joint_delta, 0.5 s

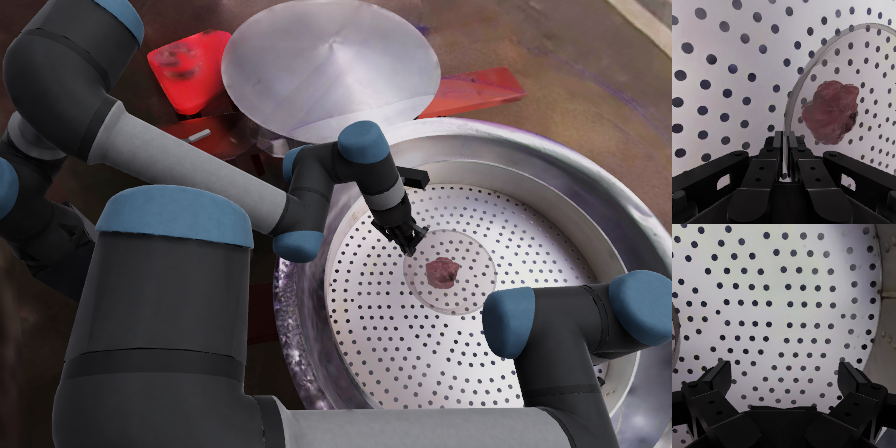R joints -217 -69 93 -114 -90 -29, 567 -566 150, -1 0 -100, -13 -99 0, 84. L joints -231 -47 81 -149 -101 -68, 582 -266 77, 12 -44 -89, 23 -86 46, 3. Camera 228 -459 864, 31 37 -88, 77 -64 0

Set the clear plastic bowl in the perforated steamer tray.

R500500500500500500501 L500500502497500500523
